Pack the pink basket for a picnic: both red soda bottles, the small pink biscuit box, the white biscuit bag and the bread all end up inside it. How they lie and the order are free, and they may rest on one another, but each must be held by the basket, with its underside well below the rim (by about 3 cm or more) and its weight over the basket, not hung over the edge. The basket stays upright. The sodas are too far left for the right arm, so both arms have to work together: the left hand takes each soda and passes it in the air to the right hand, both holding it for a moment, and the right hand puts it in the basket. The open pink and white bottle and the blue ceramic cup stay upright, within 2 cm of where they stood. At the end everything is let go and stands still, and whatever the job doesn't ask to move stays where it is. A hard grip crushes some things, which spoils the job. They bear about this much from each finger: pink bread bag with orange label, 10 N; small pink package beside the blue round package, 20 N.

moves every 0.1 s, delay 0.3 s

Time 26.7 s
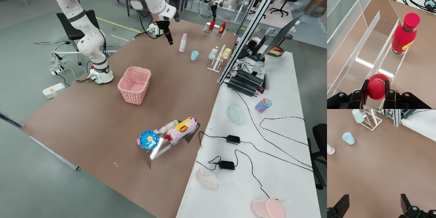C555 R514616472541585532533519407088e372555484 L674676744541591500499500400030e540571725

R507508527503488491500 L499469500
R506507524502490493500 L498464500
R505505521502491494500 L499467500
R505506522503491494500 L499468500
R505507521503491493500 L499467500
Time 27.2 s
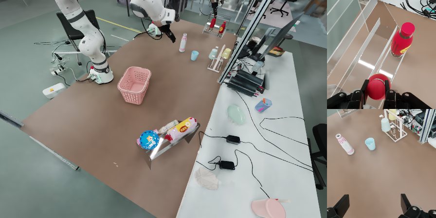C555 R517620488544576547557517420088e372555483 L675667744541591499499500400030e538569725

R505506521502491494500 L498467500
R505506522502491494500 L494467499
R505506522502490494500 L492468498
R506506521503491494500 L491469497
R505506521503491494500 L486470496
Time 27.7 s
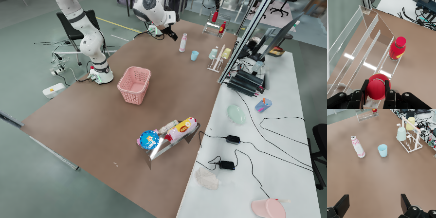C555 R519624500543570557572512431088e375554482 L674649743541591499499500400030e531565724

R505505522503490493500 L483473495
R504505520502491494500 L482475494
R504502511501495497500 L488485497
R503501509501496497500 L491490499
R502501510502495497500 L492491498
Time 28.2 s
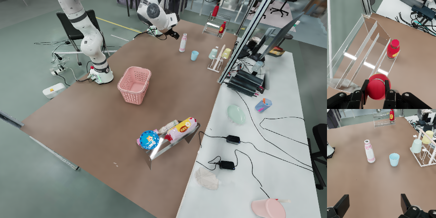C555 R521627511539563567584506446088e380555482 L668633741541591499499500400030e523561724

R502503511502495497500 L490486497
R503502508501496498500 L491488498
R502500507501498498500 L494494499
R502501506501498498500 L496496498
R502502505 L495494498
